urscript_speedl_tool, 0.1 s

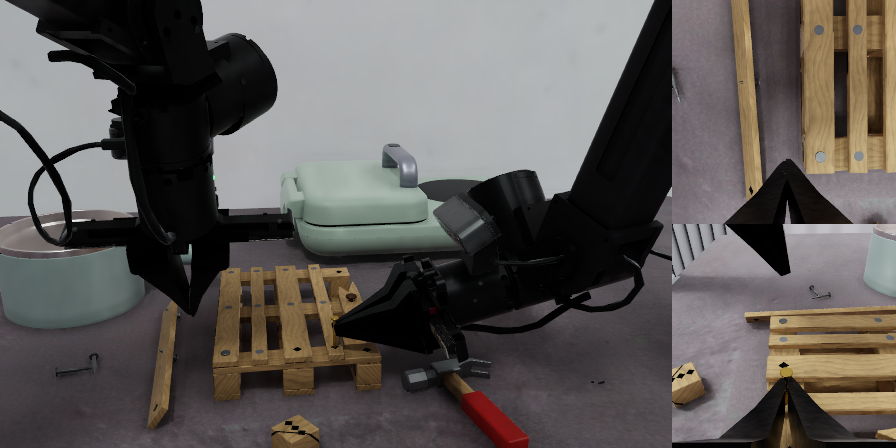R 9 259 516, -96 25 -12, -12 0 99, 2. L -121 226 495, -4 94 34, 99 0 12, 0. Camera 315, 0 30 95, 100 0 0

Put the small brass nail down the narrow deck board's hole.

speedl(in_tool([-0.015, 0.000, 0.005, 0.01, 0.02, 0.01]), a=5) # right
rq_move(255) # right
speedl(in_tool([0.000, 0.000, 0.000, 0.00, 0.00, 0.00]), a=5) # left
rq_move(255) # left
